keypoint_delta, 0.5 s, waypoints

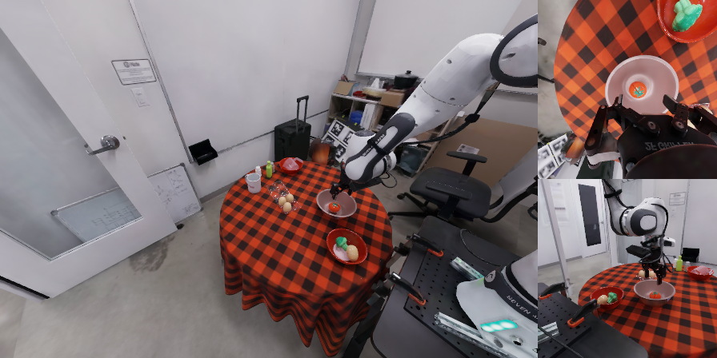R 345 627 618, -1 100 2, -94 0 -33, 83. Camera 748, -2 63 78, 100 3 0

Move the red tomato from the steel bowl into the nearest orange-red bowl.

R491531517498500493507500495
